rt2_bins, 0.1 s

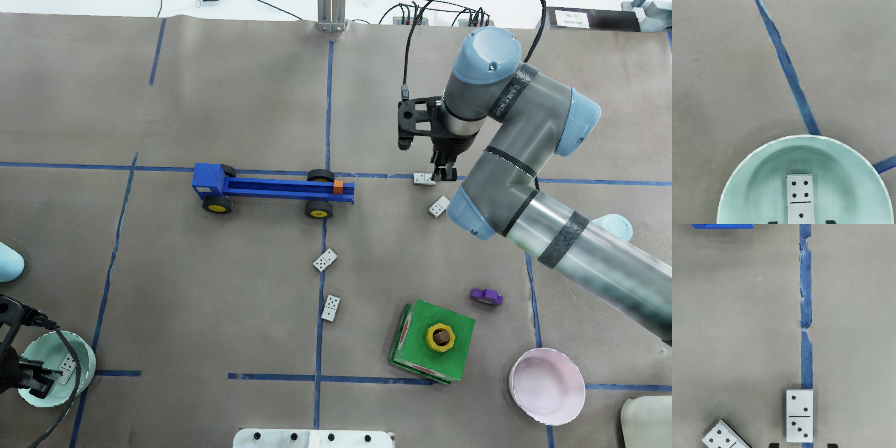R 594 -218 54, 0 -1 -100, 100 -2 0, 35. L 204 439 60, 0 0 -100, -36 -93 0, 33. Camera 195 -22 807, 35 0 -94, 2 -100 1

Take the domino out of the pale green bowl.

0 128 128 128 128 128 128 156 129 128 126 128 128 129 158
